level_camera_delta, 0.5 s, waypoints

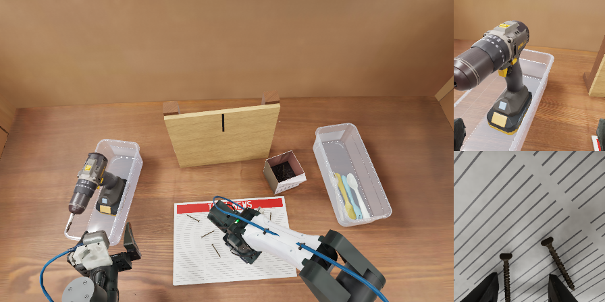R 41 917 168, 2 100 -1, 75 -2 -66, 35. L -288 724 171, -20 24 95, 98 -2 21, 95. Camera 933, -1 88 47, 100 1 0

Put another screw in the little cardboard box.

R501515499500500500465 L500500500500500500500
